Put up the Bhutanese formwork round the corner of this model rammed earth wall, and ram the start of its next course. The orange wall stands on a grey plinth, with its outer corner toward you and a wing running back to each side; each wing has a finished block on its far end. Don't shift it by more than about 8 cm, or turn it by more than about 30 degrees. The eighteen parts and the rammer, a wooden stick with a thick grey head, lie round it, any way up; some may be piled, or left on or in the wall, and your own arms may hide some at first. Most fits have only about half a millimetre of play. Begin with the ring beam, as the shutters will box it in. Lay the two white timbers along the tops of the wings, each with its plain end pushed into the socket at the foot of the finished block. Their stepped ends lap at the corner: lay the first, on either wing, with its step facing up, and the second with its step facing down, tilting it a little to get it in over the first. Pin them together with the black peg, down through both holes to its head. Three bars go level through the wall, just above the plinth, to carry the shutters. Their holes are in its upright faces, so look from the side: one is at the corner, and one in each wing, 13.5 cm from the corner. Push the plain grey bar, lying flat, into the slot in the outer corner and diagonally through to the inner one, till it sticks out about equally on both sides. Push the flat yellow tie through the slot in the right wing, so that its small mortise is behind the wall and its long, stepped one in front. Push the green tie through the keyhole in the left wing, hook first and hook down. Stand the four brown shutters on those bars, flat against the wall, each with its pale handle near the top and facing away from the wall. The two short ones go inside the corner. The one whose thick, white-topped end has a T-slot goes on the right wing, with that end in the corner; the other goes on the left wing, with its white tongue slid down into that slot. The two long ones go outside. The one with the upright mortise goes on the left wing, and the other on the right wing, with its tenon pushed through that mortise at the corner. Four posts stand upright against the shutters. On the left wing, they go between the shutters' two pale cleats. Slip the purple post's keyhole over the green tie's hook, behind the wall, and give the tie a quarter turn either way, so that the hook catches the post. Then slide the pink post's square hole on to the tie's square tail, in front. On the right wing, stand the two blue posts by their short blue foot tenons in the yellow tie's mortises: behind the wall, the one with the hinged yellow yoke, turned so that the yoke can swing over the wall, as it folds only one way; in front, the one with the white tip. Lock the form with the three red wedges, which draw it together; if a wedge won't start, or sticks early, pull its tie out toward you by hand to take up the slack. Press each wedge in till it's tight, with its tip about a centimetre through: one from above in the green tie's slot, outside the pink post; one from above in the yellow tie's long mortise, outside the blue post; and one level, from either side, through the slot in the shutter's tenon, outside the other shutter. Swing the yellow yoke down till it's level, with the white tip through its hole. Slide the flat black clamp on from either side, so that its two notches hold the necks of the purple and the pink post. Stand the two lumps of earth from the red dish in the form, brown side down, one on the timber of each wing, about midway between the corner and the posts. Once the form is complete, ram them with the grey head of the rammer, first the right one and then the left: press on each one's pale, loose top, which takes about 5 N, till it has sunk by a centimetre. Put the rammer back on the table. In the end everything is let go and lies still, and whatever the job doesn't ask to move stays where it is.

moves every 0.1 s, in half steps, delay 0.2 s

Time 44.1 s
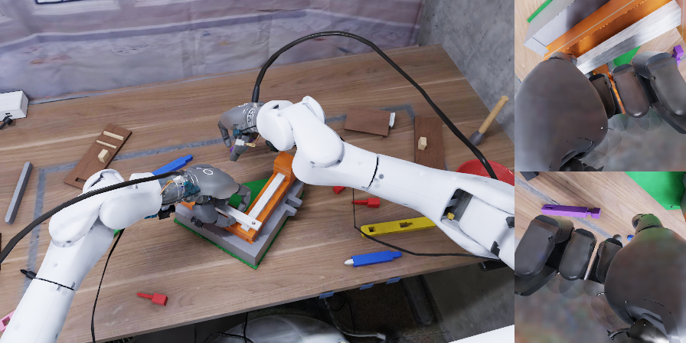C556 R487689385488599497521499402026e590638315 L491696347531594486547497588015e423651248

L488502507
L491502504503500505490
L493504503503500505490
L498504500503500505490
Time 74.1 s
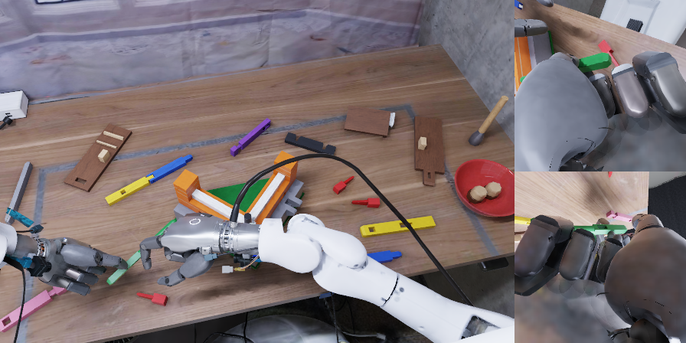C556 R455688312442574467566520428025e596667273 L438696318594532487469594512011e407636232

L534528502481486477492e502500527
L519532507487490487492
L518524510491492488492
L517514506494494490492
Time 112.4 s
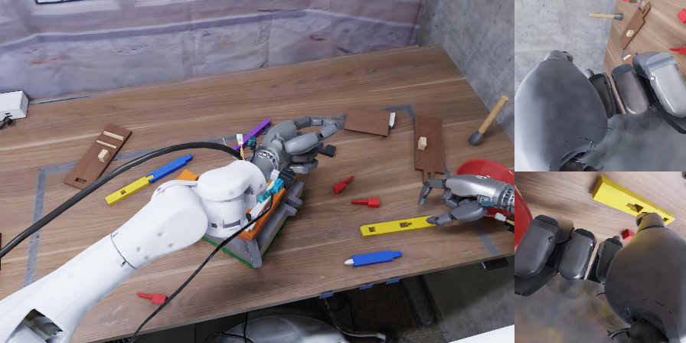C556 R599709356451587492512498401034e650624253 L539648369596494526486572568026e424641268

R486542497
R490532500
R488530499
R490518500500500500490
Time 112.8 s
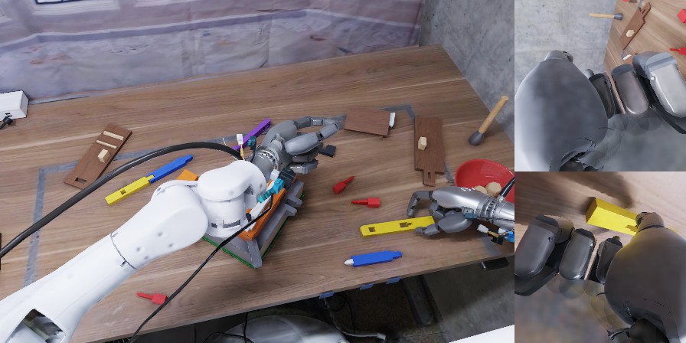C556 R595719355451587492512498401034e648629256 L539648369596494526486572568026e424641268

R492506500500500500490
R495504497500500500470
R496502493498500500475
R497480493498500500479
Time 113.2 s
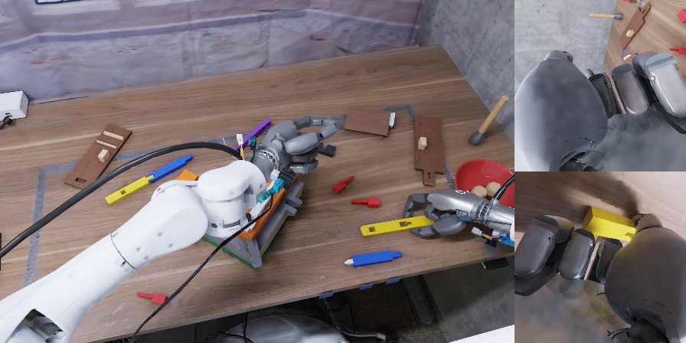C556 R594722356451587492512498401026e647631256 L539648369596494526486572568026e424641268

R497458493498500500479
R496442499502500500479
R496440501
R496464499
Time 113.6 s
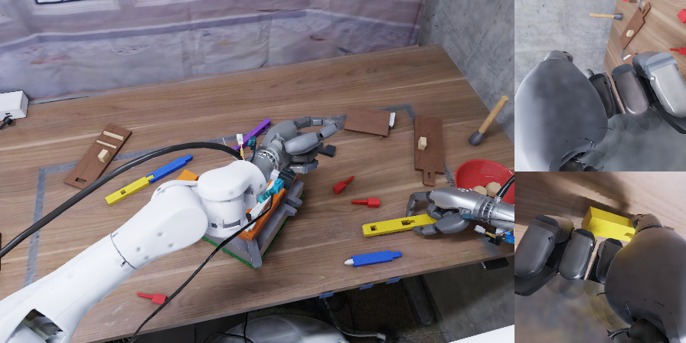C556 R594717355452587492511497401025e649628254 L539648369596494526486572568026e424641268

R496486499
R497498497
R496498499
R496498499
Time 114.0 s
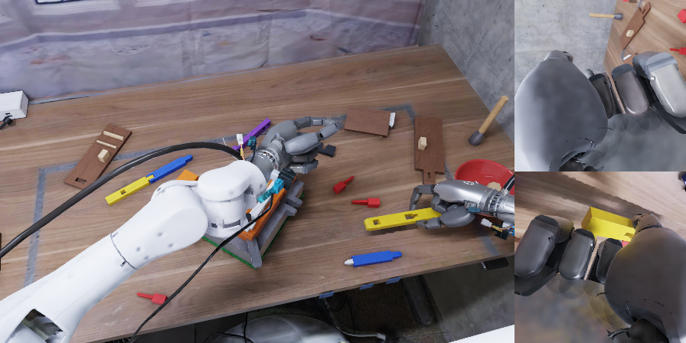C556 R594711355452587492512498401025e650624253 L539648369596494526486572568026e424641268

R496498499
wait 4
R487488495495504495490
R476476490490508489490
R449466482489514487490
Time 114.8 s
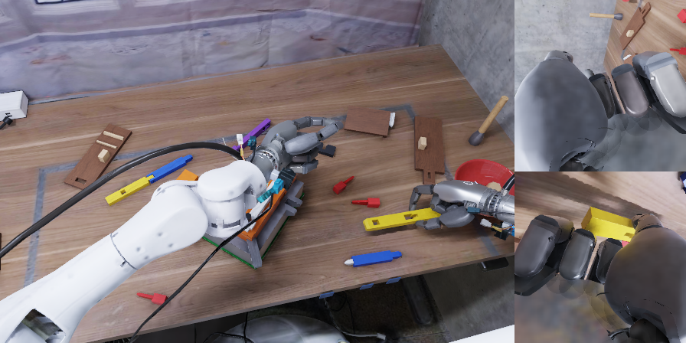C556 R594711355452587492511497401025e651624252 L539648369596494526486572568026e424641268

R436468477488518483490
R421472469493518486490
R418474473500520490490
R430482475502518492490
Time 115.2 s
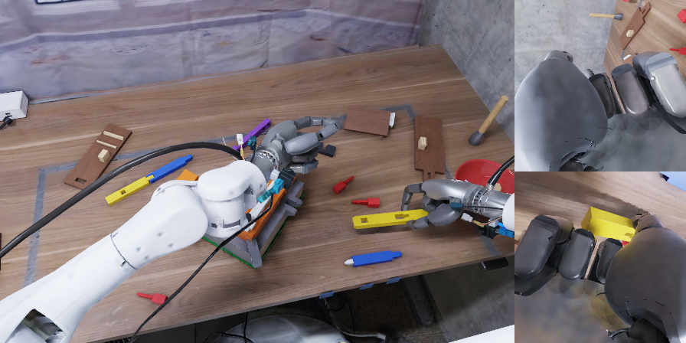C556 R585706352461591490497488401025e652620248 L539648369596494526486572568026e424641268

R428488475505520497490
R424488482511526498490
R441494482506516499490e485540513
R438496483507516506490e475556509
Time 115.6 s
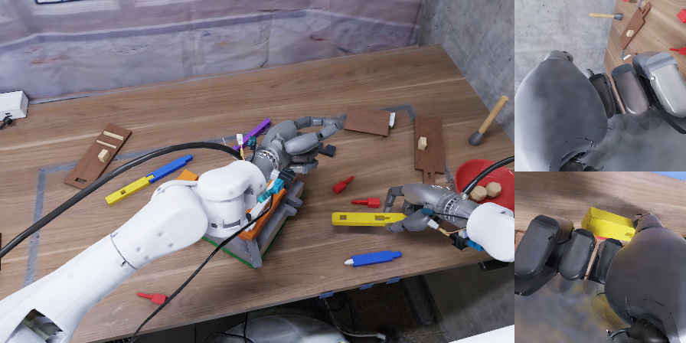C556 R573703349465594499478491403025e651622248 L539648369596494526486572568026e424641268

R440496492512528509490
R425500487511530513490
R424502490509528514490
R448502494504516509490
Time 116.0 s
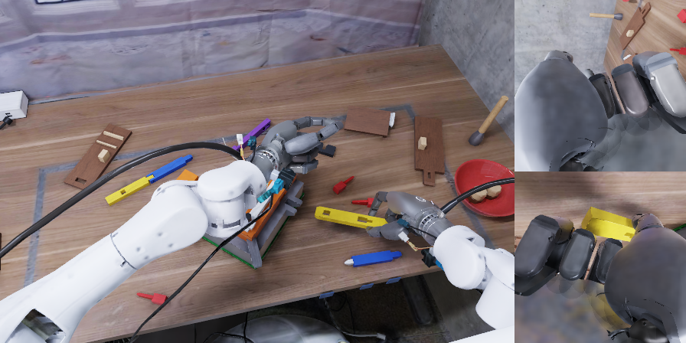C556 R563703346463592512461497408025e646634250 L539648369596494526486572568026e424641268

R455502498504510509490
R465502508506514508490
R466510504503514507490
R477508503501508504490
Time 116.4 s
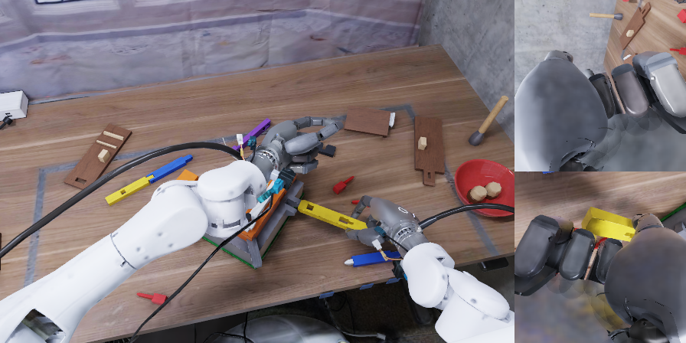C556 R553703346459589521450497414025e635649250 L539648369596494526486572568026e424641268

R482506506
R488508507502504500490
R488508507e475520494
R488508507502504500490
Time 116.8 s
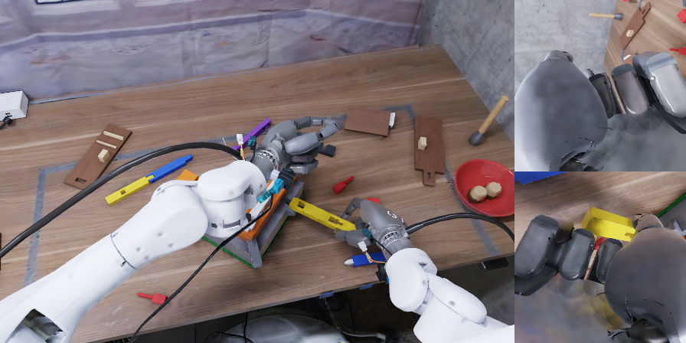C556 R548704346457587524445496416025e629655249 L539648369596494526486572568026e424641268

R488510506
R488510506500502502490
R494506507
R497502505
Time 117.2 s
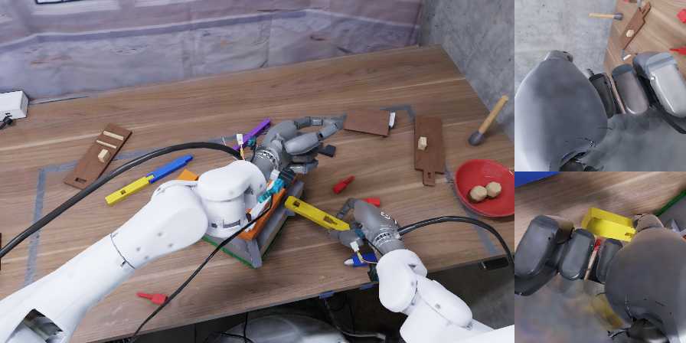C556 R545706347457587525443496418025e625658249 L539648369596494526486572568026e424641268

hold
hold
hold
hold
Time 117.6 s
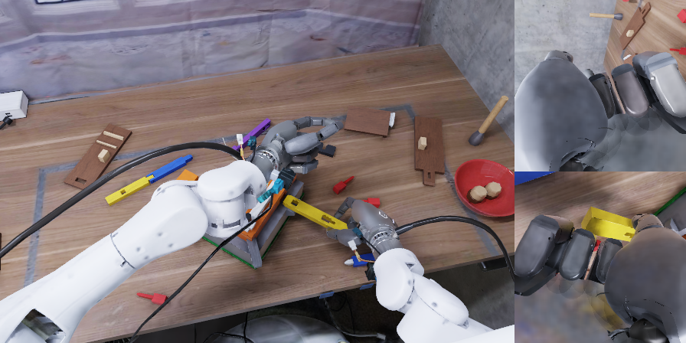C556 R545706348457586526443496418025e623659249 L539648369596494526486572568026e424641268

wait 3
R495500505
R487500511500502498490
R485500513
R484500508
R488500507
R488500507
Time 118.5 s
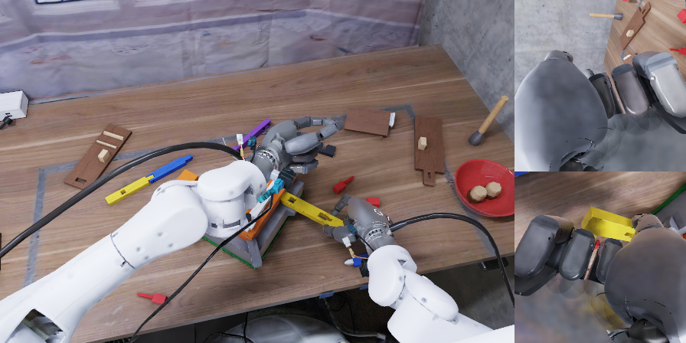C556 R543706350458587526442496418025e621661252 L539648369596494526486572568026e424641268

R488500507e482510500
R488500507e480512497
R491500504
R496500501
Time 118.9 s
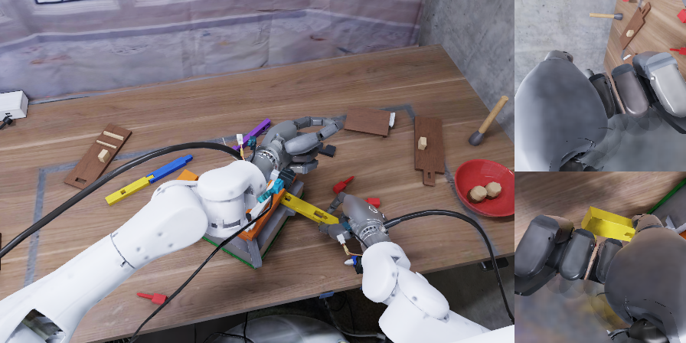C556 R540706351458587526442497418025e618662253 L539648369596494526486572568026e424641268

hold
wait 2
R491500504
R483500510
R479500511
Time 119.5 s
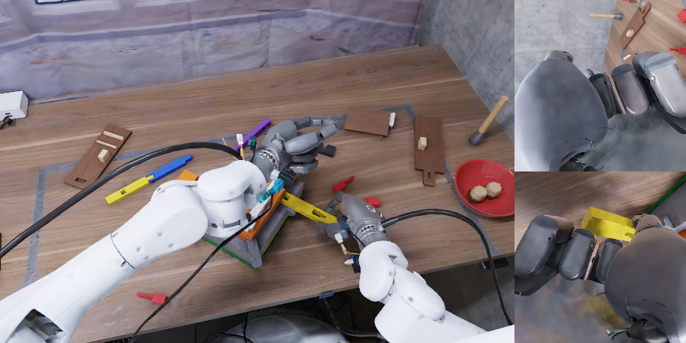C556 R539706351458587526442497418025e617663254 L539648369596494526486572568026e424641268

R479500511
R483500510
R490500506e481508495
R491500504e481510492
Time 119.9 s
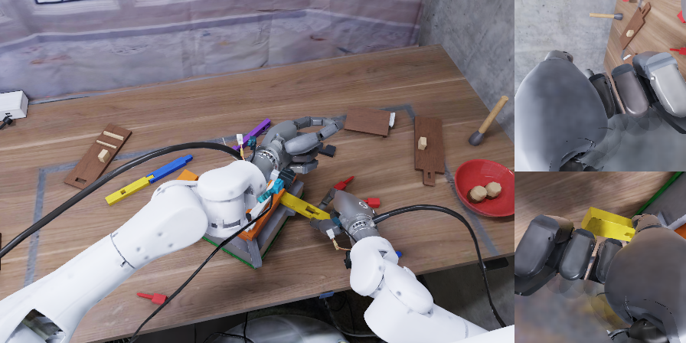C556 R536706354458587526442497418025e613664256 L539648369596494526486572568026e424641268

R488500506
R486500507
R486500507
R491500504
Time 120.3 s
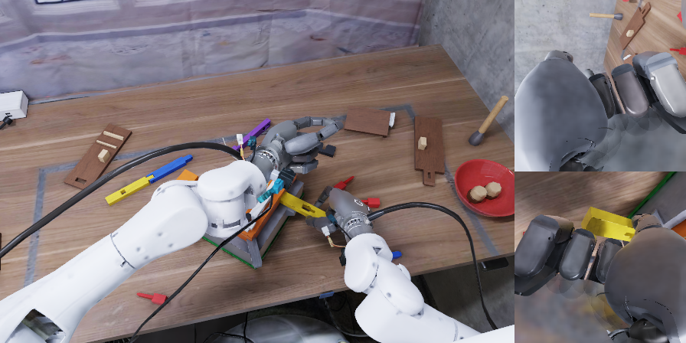C556 R534706355458587526442497418025e610666257 L539648369596494526486572568026e424641268

R496500501
Re492504490
Re492504490
hold
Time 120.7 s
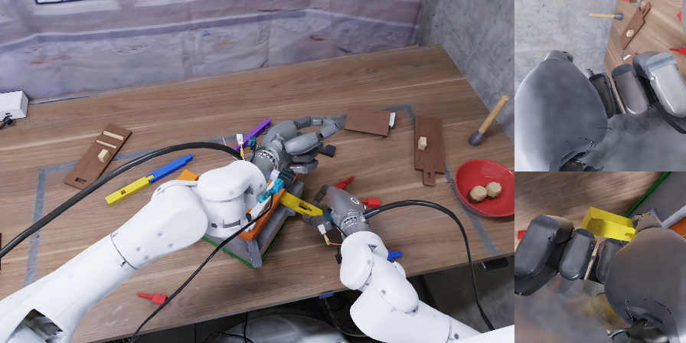C556 R532706356458587526442497418025e609666258 L539648369596494526486572568026e424641268

hold
hold
R493500504
R486500509
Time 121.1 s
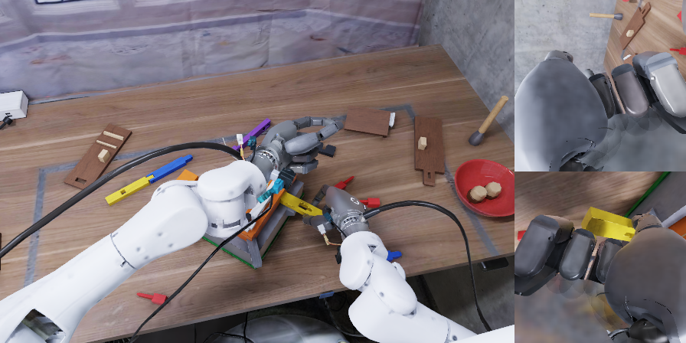C556 R532706356458587526442497419025e608666257 L539648369596494526486572568026e424641268

R477500511
R476500513e467510499
R479500511e466510494
R486500507
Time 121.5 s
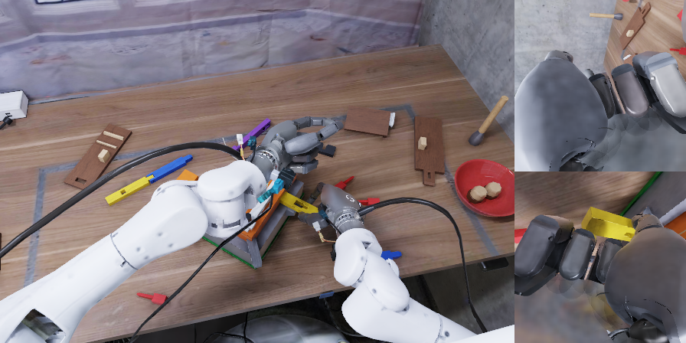C556 R529706357458587526442497418025e605667259 L539648369596494526486572568026e424641268

R488500506
R488500507
R486498507e474508490
R486498507e471508485
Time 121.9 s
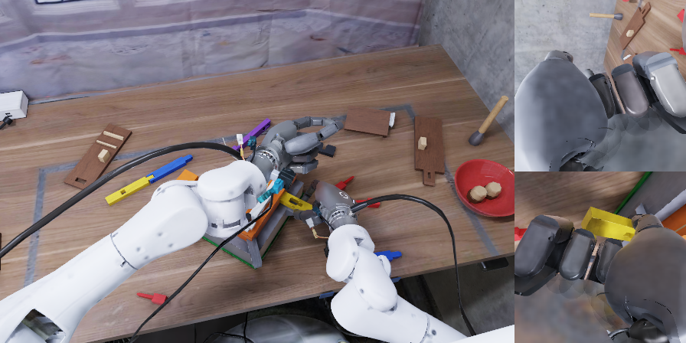C556 R527706359458587526442497418025e601668258 L539648369596494526486572568026e424641268

R486500507
R490500506
R495498503
hold
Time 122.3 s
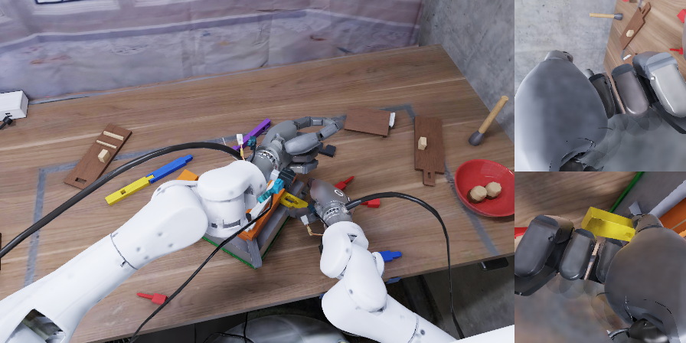C556 R525706360458587526442497419025e597669257 L539648369596494526486572568026e424641268

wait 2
R498500500501502502514
R498500500501502502509
R500500500500500500506
hold
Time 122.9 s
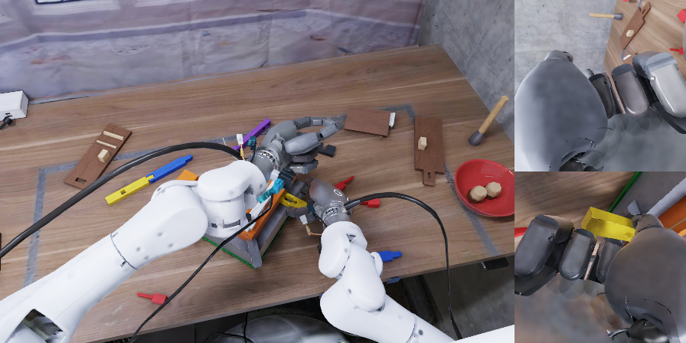C556 R524706361457586527442496419026e596670257 L539648369596494526486572568026e424641268

hold
hold
R505500497500500500516
R506500493500500500516
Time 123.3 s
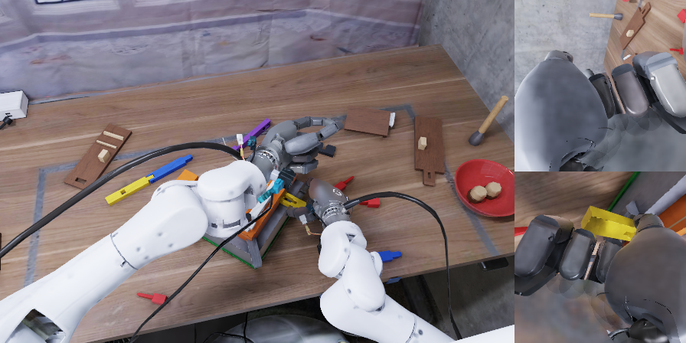C556 R524706361457587527442496419028e596670257 L539648369596494526486572568026e424641268

R506488493500500500508
R507478496e493502484
R509464496e493502488
R510462492
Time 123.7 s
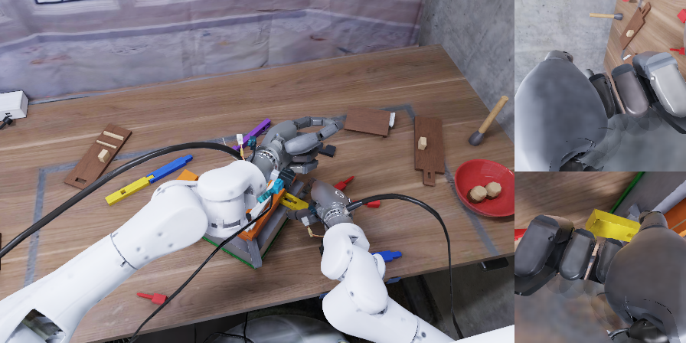C556 R525705359458587526442496419043e597670256 L539648369596494526486572568026e424641268

R512460493
R509456496e501500504
R505474497e495502495
R500492498
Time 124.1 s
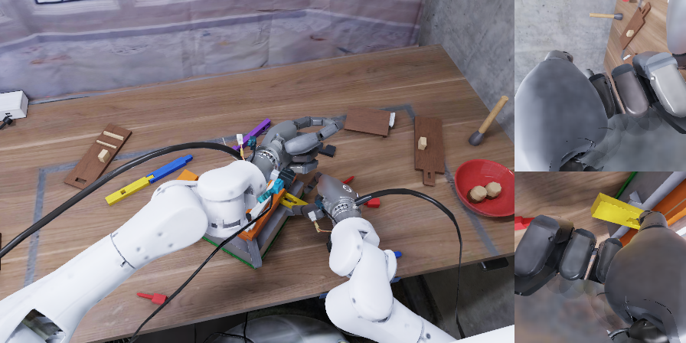C556 R528698358458587526442496419043e598669257 L539648369596494526486572568026e424641268

hold
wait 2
L480508487503498503500
L459518472505496505500
L444532466506494510500
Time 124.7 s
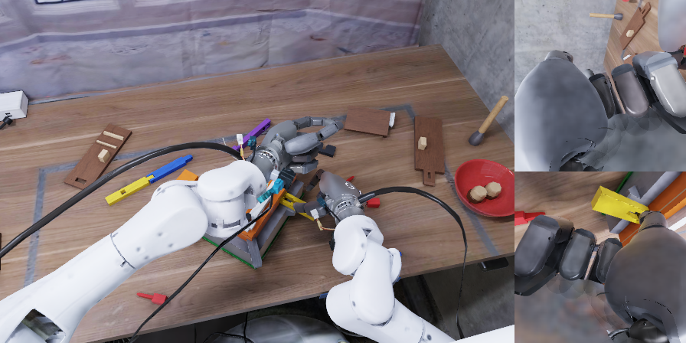C556 R528695358458587527442497419043e597670256 L539648369596494526485572568026e424641267

L439538469507492512500
L447536473506492512500
L446538475505492514500
L444538477507490514500
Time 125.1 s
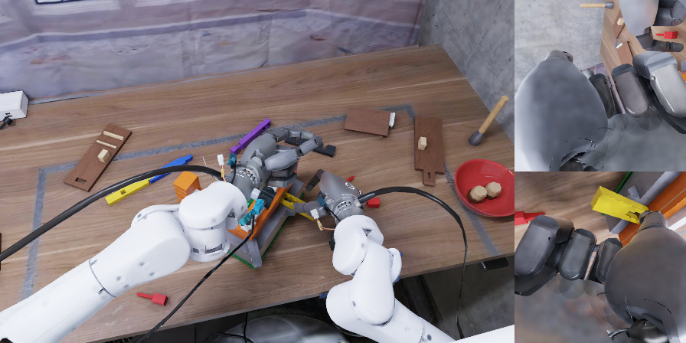C556 R528695358458587526442496419043e597670256 L528653364595499531478567571026e417640258

L440542476507488514500
L466530480502494509500
L463530481502494511500
L448528484507490514500
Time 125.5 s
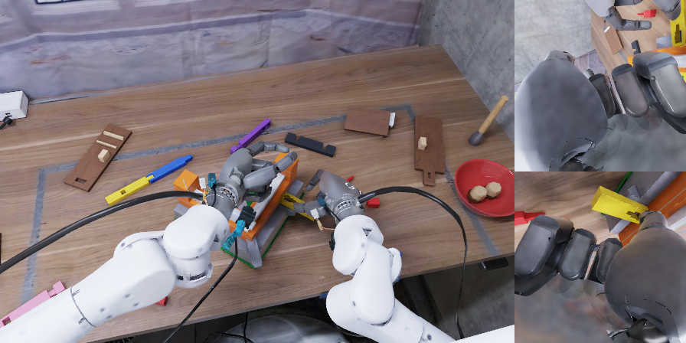C556 R528695358457587527442496419043e597670256 L517660360593506537467560572026e412638249

L437538479507486516500
L463530483502492511500
L463528483502492511500
L446526483507488514500
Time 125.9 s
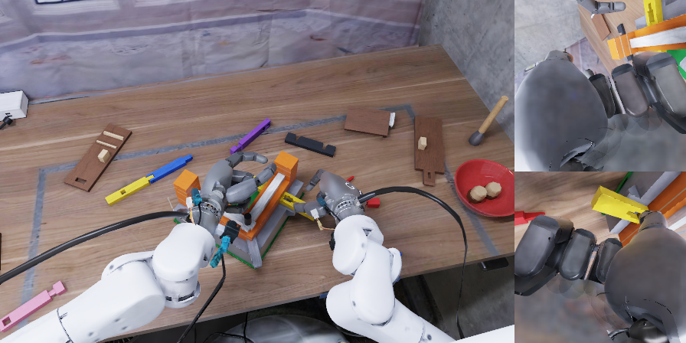C556 R528695358458587527442496419043e597670256 L507665357589513544456554572026e409636243

L435534481506486518500
L463526483502492511500
L462522485502492511500e497500470
L446522485505488514500e496498464
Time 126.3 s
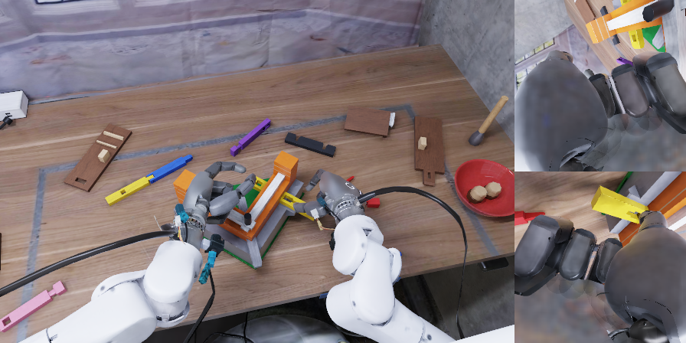C556 R528695358458587527442496419043e597670256 L497670355583520552446546570026e407634237

L432530482505484515500
L458522486500490510500
L458516486500490510500
L443512489505486514500
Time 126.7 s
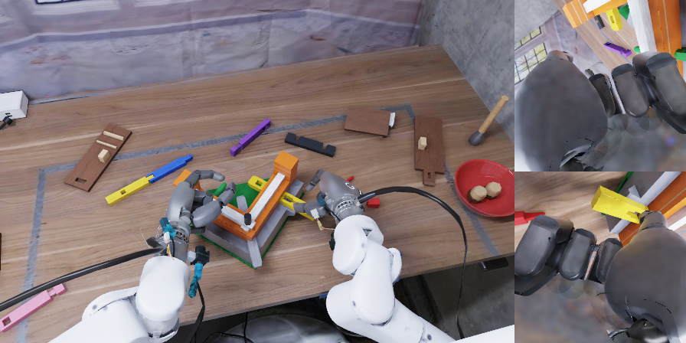C556 R528695358458587527442496419043e597670256 L487674353577525559436538567026e406633232

L431520486505484515500e500500463
L458518488502490511500e505508468
L454518487500488510500
L442516486501484513500
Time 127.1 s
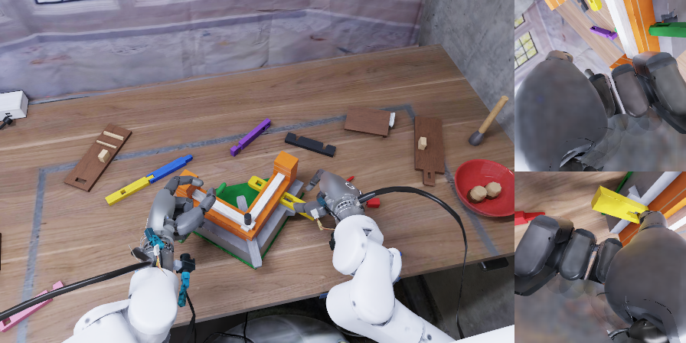C556 R528695358458587527442496419043e597670256 L476676351569530566427530562026e405631227

L429514486503482515500
L457512490500490508500e504506472
L455510491500490508500e507510469
L439510488500484510500
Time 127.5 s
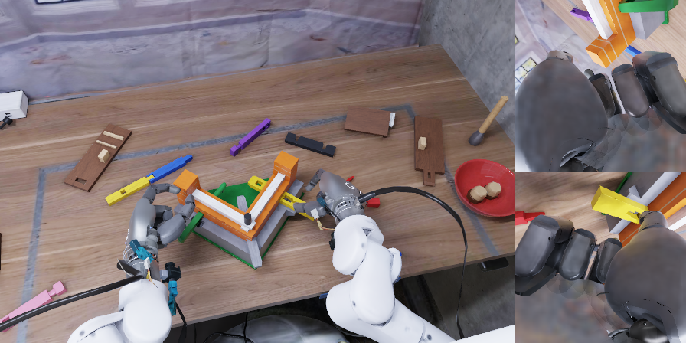C556 R528695358458587527442496419043e597670256 L465678349559534573419522555026e404631223

L427516485499482512500
L455510491500488508500
L452508493500488508500e511514470
L439506490500484510500e520526457
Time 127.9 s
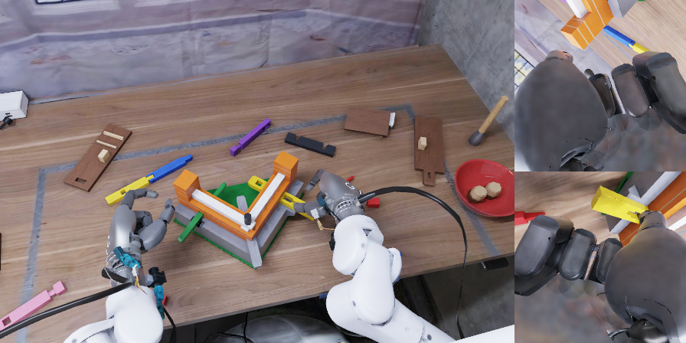C556 R528695358458587527442496419043e597670256 L454680347549538578413516547026e405631219

L426512485498480510500
L454512487497488503500
L453508489499488504500
L439506490498484508500e522524466
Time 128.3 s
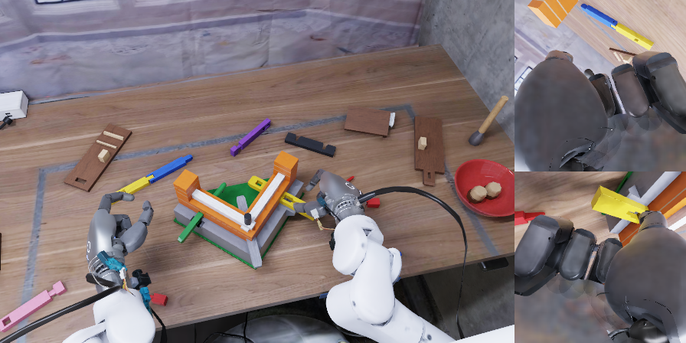C556 R528695358458587527442496419043e597670256 L442680346539541583408510538026e408634213

L425508487496480509500e527530463
L453508489497486503500
L453506489498486501500
L437506487497484503500e522522476
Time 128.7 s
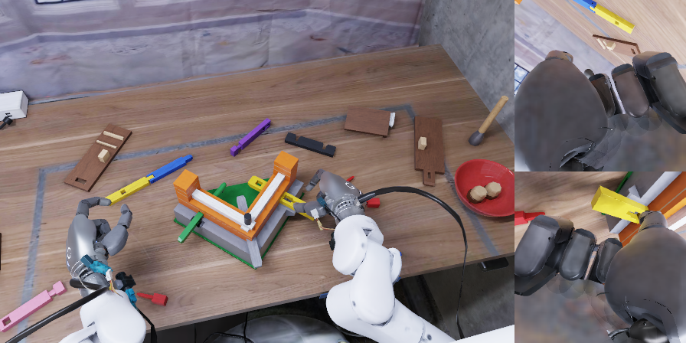C556 R528695358458587527442496419043e597670256 L431681344528544585404506528026e411638208

L425504487496480507500e529528474
L451506489497486503500
L453506489498488501500
L438506485495484503500e527526482
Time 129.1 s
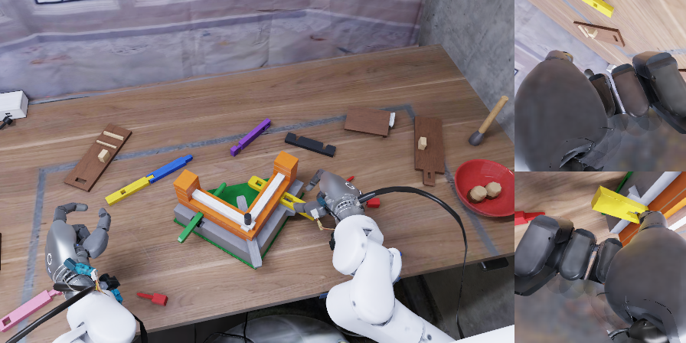C556 R528695358458587527442496419043e597670256 L420682342518546587402503518026e415642204

L424506482495480505500e538536480
L454506487498486500500
L454506487496486499500
L440508484494484501500
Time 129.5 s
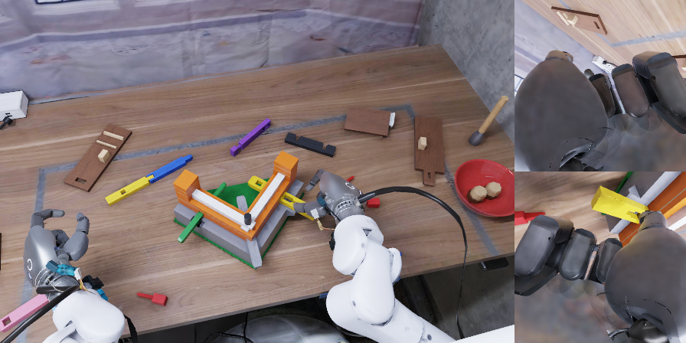C556 R528695358458587527442496419043e597670256 L409683340508549587400501508026e419646201

L424504482493480503500e536534494
L451500491498488501500e543538494
L454506485497486497500
L441512478494484499500
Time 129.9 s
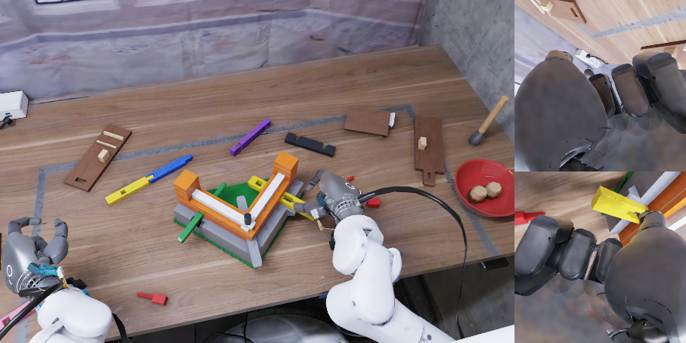C556 R528695358458587527442496419043e597670256 L398684337499553585400499499026e423649201

L427510477494480501500e529526509
L454504487496488499500e536530506
L459508484495488495500
L444512477493484496500
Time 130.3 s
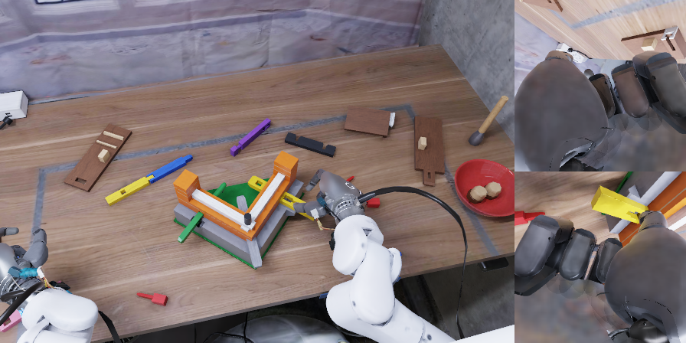C556 R528695358458587527442496419043e597670256 L387687333490556582401499489026e428653201

L430510473492480498500
L454504485496488499500e525522516
L457508484494488499500e527524517
L451522472491484494500
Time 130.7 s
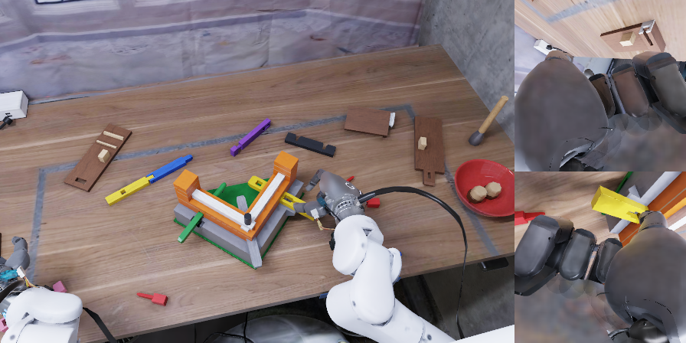C556 R528695358458587527442496419043e597670256 L377689328483561578402500479026e431656203

L439520469491484496500
L460508485497490497500
L468512486497492497500e507508512
L467518482495492497500e509508514
